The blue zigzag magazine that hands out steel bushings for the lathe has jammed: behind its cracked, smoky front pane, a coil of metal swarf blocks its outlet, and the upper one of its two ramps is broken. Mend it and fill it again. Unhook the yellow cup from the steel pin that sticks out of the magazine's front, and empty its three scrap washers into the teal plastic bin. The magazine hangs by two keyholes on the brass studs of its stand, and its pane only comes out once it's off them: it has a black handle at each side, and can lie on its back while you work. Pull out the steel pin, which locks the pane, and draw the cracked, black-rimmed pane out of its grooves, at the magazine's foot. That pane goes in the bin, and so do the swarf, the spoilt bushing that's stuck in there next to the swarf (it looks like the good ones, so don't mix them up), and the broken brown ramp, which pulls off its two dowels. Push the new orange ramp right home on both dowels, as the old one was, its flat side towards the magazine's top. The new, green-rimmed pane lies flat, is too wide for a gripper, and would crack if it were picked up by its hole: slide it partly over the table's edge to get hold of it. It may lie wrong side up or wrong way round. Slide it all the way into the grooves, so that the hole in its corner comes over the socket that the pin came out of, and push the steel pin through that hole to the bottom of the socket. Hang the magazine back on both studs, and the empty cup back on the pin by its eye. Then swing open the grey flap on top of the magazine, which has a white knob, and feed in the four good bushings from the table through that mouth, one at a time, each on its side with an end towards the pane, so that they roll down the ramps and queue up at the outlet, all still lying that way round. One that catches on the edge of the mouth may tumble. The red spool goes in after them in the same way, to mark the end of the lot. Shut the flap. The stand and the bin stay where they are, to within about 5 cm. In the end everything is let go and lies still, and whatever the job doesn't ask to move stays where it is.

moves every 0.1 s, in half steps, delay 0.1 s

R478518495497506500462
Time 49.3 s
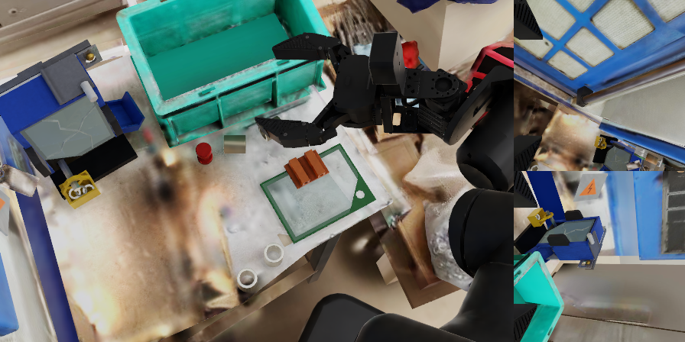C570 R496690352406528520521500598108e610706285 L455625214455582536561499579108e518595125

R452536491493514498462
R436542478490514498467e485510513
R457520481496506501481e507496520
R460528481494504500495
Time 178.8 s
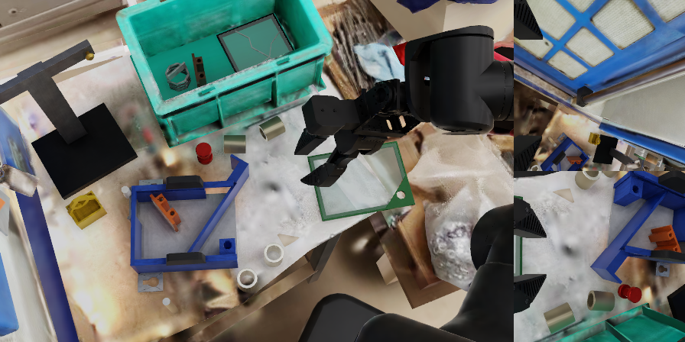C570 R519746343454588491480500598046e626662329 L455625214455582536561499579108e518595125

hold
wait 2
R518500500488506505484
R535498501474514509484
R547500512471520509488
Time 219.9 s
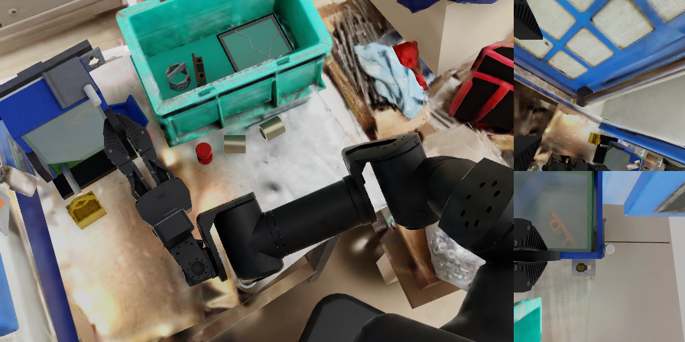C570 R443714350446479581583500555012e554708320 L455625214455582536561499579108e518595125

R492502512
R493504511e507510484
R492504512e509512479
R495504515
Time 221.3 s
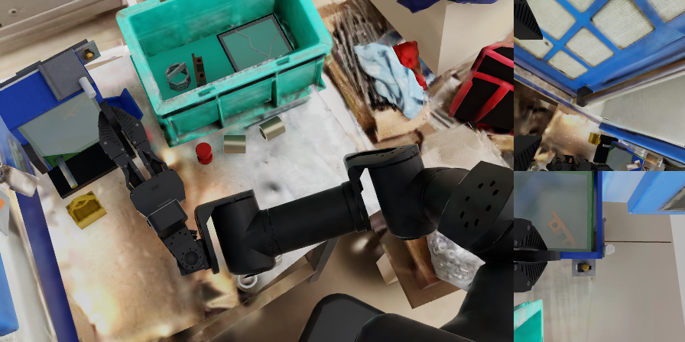C570 R440716354446479581583500555012e553709317 L455625214455582536561499579108e518595125

R502516499e507510481
R503522500
R503520500
R503512500
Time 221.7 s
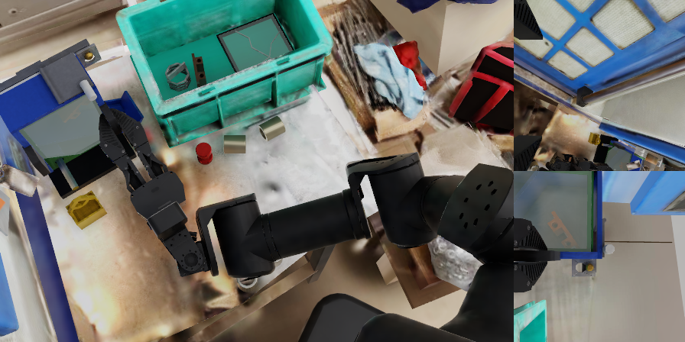C570 R440718354446479581583500555012e553711314 L455625214455582536561499579108e518595125

R503512500
R503512500
R503512500
R503512500
R503512500
R503512500
R503510500
R503510500
R503510500
R503510500
R503510500
R503510500
R502510499
R503508500
R503508500
R503508500
R503508500499500496529
R502508499499500496529
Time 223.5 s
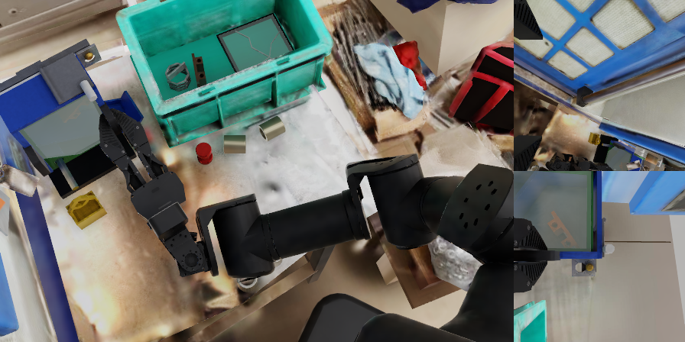C570 R440718354446479581583501555014e552711314 L455625214455582536561499579108e518595125

R500502497500500500524
R497496497501498502509
R497494497
R499496498
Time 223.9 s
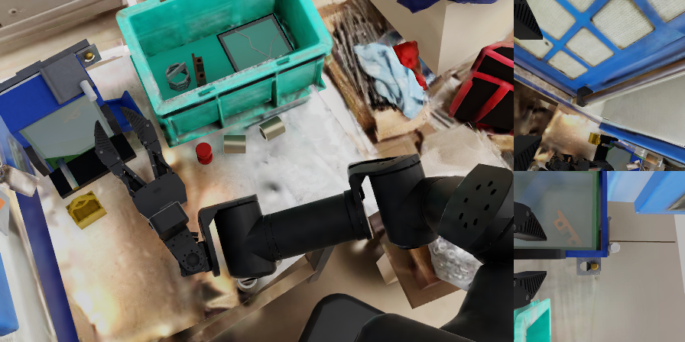C570 R440719354446480582583500555039e553711314 L455625214455582536561499579108e518595125

R499496496
R499496496
R511500470500500500535
R523504444497500500535
R527508427497496500526
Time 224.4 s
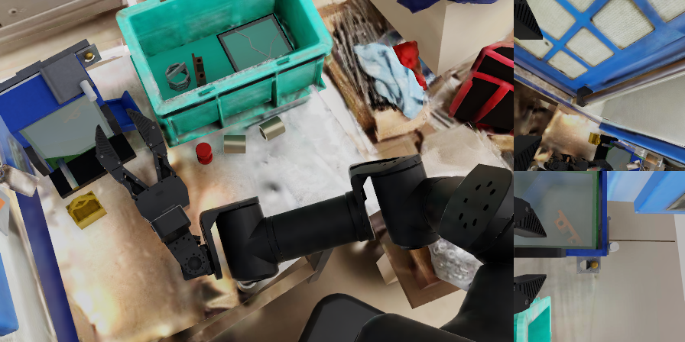C570 R442720352446481582584500555056e554711314 L455625214455582536561499579108e518595125

R515502450497496500510
R486490459490496495500
R462474453482498492500e489508472
R453460443479496494500e480508464
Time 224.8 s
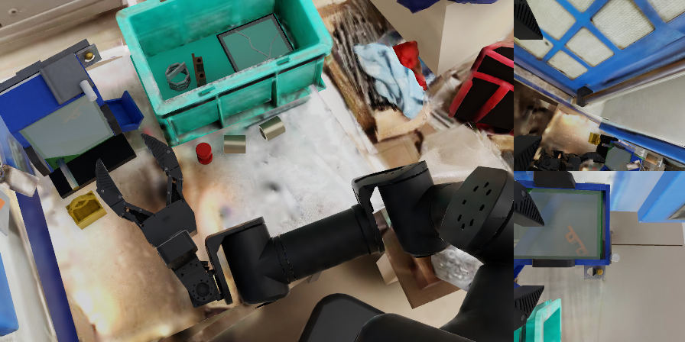C570 R442720340444490582583499556073e556713310 L455625214455582536561499579108e518595125

R473472465486498499500
R470486468482498494500
R456496458471498485500
R457502453469498485500
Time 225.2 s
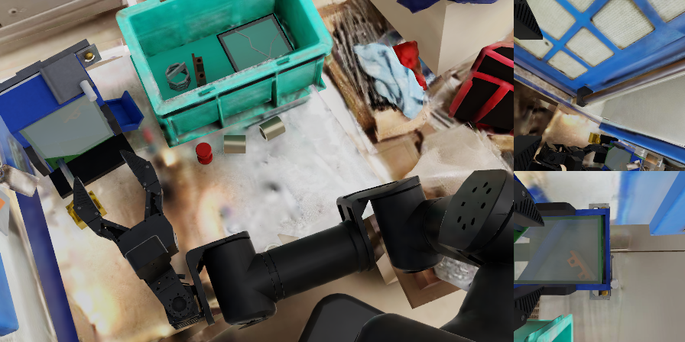C570 R436720333443505582582502557073e553714305 L455625214455582536561499579108e518595125

R469518461470500484500
R482542470470502481500
R486548475470502481500
R491554484475502480500e473492497
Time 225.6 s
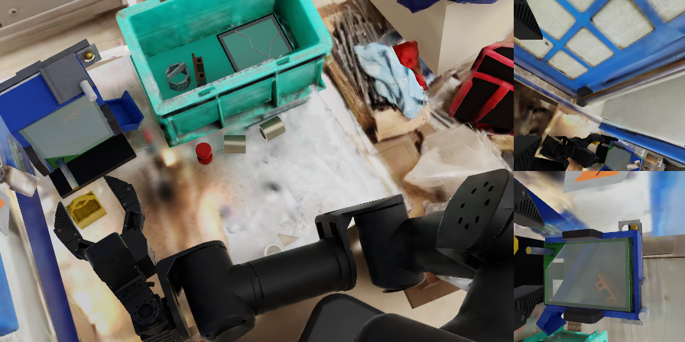C570 R431729324446536576582503557073e546714299 L455625214455582536561499579108e518595125

R494546487479502484500e474490507
R493534492485500486500
R495516497493500492500
R496510498493502495500
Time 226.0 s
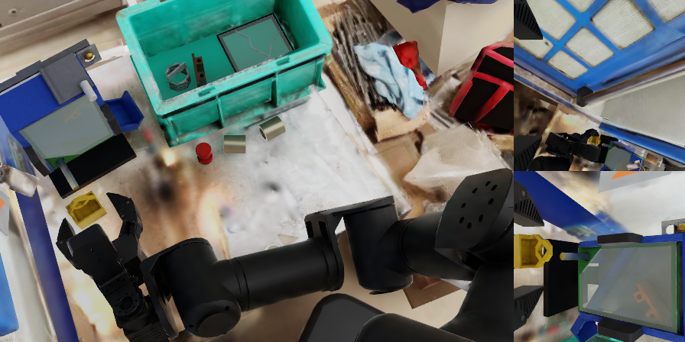C570 R430738321451550571583501556073e542713298 L455625214455582536561499579108e518595125

R496516495492502494500
R496516495492500494500e486492512
R496512498493500495500e486492517
R495504504497500497500
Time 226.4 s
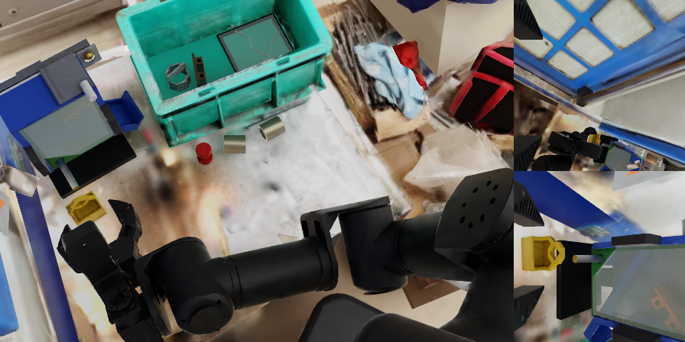C570 R430743320454558568583501556073e540712298 L455625214455582536561499579108e518595125

R496504501497502497500
R497506500497502497500
R496506498496500498500
R496506498497500497500e490492516
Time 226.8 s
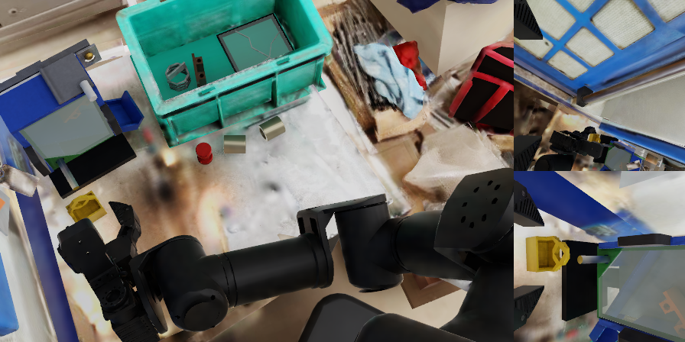C570 R430745319456561566583500555073e539711299 L455625214455582536561499579108e518595125

Re490492516
R494492505
R497494503
R498494504
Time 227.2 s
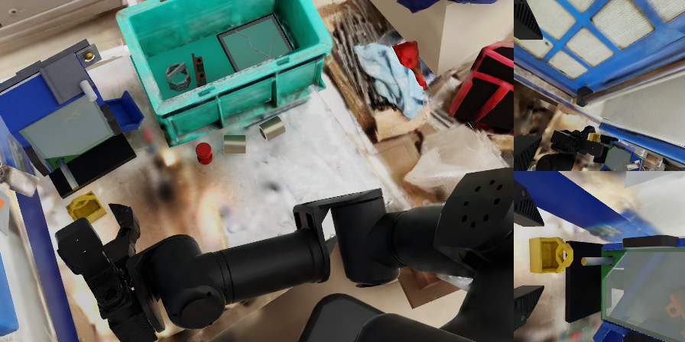C570 R430746319457562566583500555073e538710300 L455625214455582536561499579108e518595125

R500496503
R498496501
R498496501
R498496501
R498496501
R498496501
R498496501
hold
R491508511
R484520521
R482528528
R481528530
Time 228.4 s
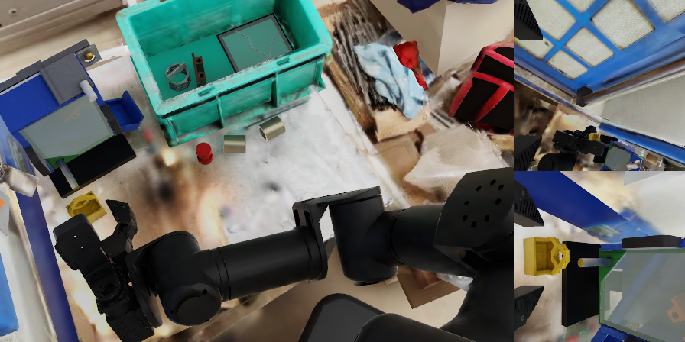C570 R427748322456561566583500555073e537710301 L455625214455582536561499579108e518595125

R481526530e481486521
R482526526e481484524
R488514520
R494508508
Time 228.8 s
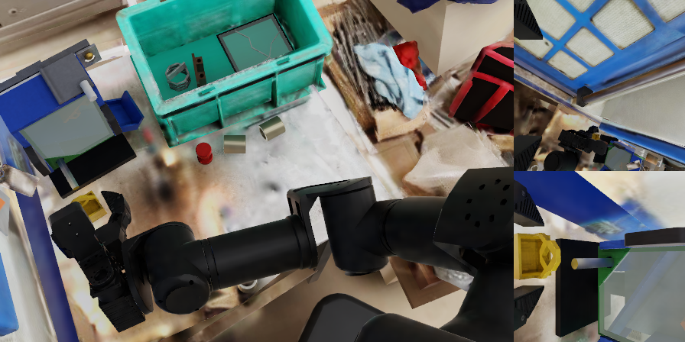C570 R424754328457561566584500555073e533707304 L455625214455582536561499579108e518595125

R497504503
R498504501500500500460
R499502498498500501460e498496510
R500502500500500500460e498496510
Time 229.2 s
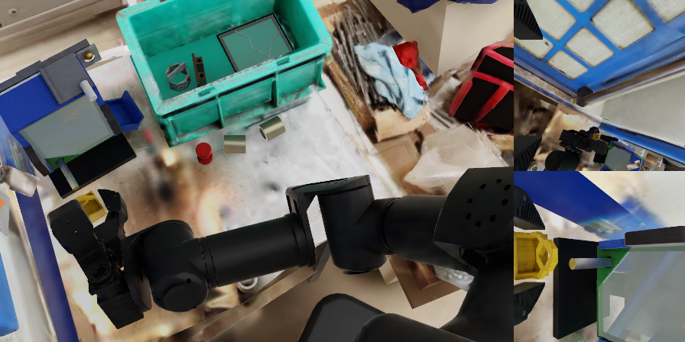C570 R423754328457561566584500555059e533707304 L455625214455582536561499579108e518595125

R501500502502500499460
R500502500500500500460
R500500500500500500460
R505484503
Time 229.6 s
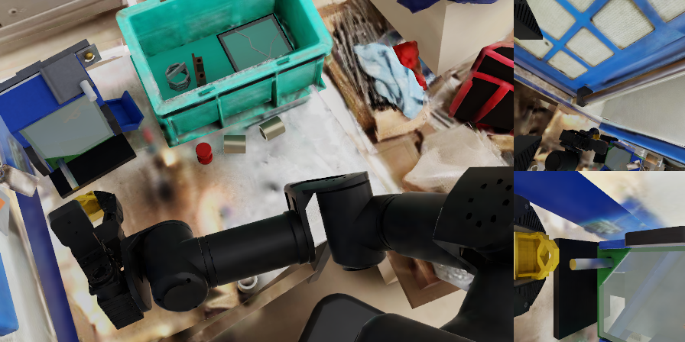C570 R423754328457561566584500555052e533706306 L455625214455582536561499579108e518595125

R508468506
R506468510
R502476514
R501488510
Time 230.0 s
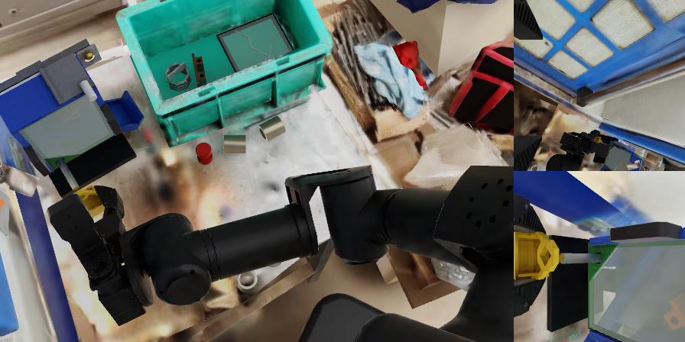C570 R425749330457561566584500555052e534706308 L455625214455582536561499579108e518595125

R500494503e499494514
Re499496511
hold
hold
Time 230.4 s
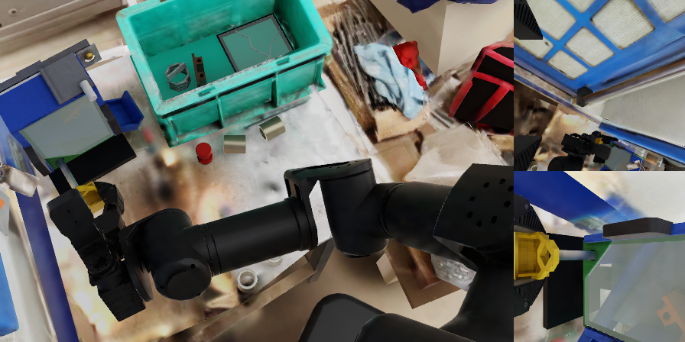C570 R425748330457561566584500555052e533705310 L455625214455582536561499579108e518595125

hold
R497500505
R495500510
R492500512
R493500514
R493500514
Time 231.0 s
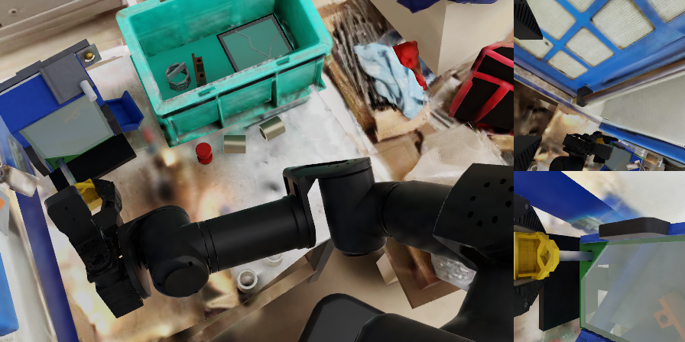C570 R423748332457561566584500555052e533705310 L455625214455582536561499579108e518595125

R492500512
R497500508
Re495492510
Re497494508
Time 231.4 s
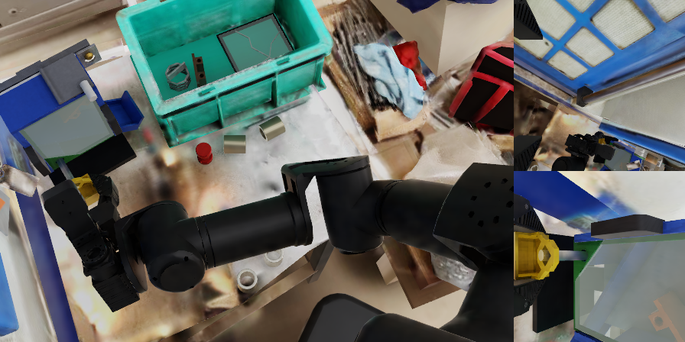C570 R422748333457561566584500555052e532704311 L455625214455582536561499579108e518595125

hold
hold
hold
R492504515
R484504527
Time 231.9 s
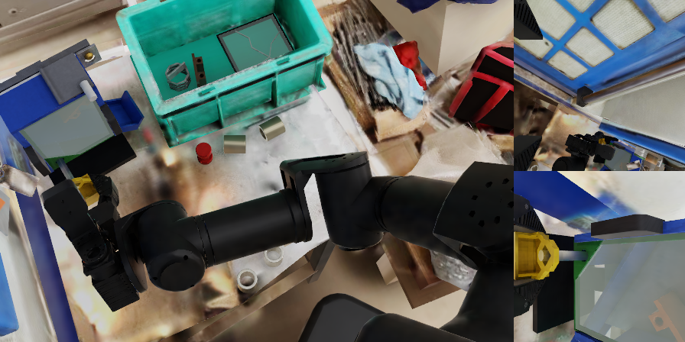C570 R422748334457561566584500555052e531703312 L455625214455582536561499579108e518595125

R487500522500502500490
R492498509
R497500500497500500519
R498500501498500501519
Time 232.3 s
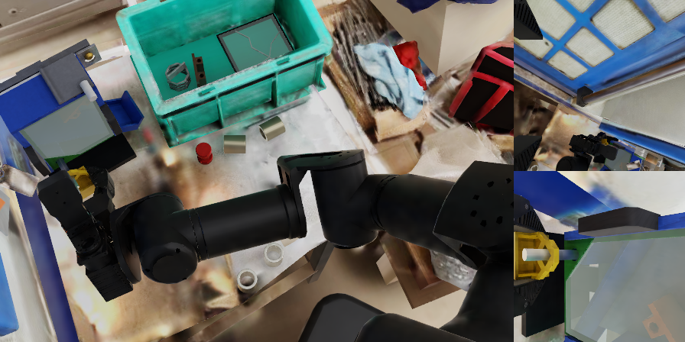C570 R420748337457562566584500554052e530702312 L455625214455582536561499579108e518595125

R498498501498500501517
R500500500500500500508
hold
hold
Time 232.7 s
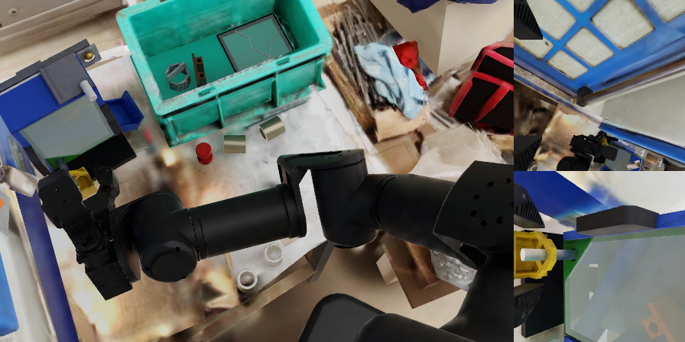C570 R420748337457561566584500554070e530702313 L455625214455582536561499579108e518595125

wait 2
R515494474500492500500
R531488450500482500500
R540488436499476498500e551510538
R527494461499486498500e531502526
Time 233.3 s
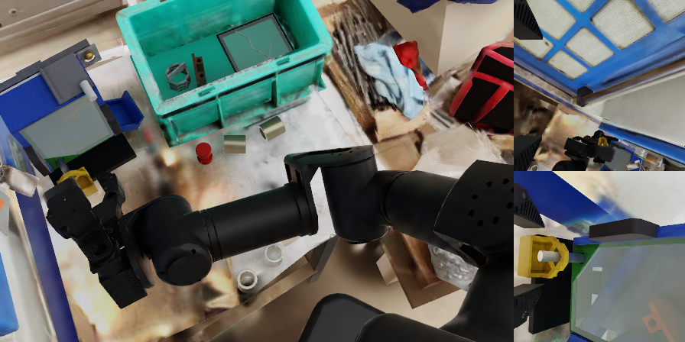C570 R424746331452561563579500561070e535703315 L455625214455582536561499579108e518595125

R521478479498492513500
R528462481494494526500
R529460497490500532500
R523462512489506533500
